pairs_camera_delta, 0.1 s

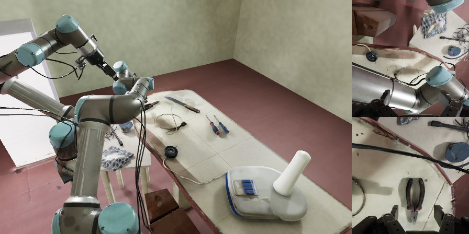R -218 -115 1555, 32 55 77, -68 -43 59, 66. L -301 -193 1119, 38 53 76, -64 -44 63, 87. Camera 914, 0 -80 -60

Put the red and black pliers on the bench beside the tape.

R: position x=+9 y=+14 z=+21 | L: position x=+0 y=+0 z=+0 grip=+1
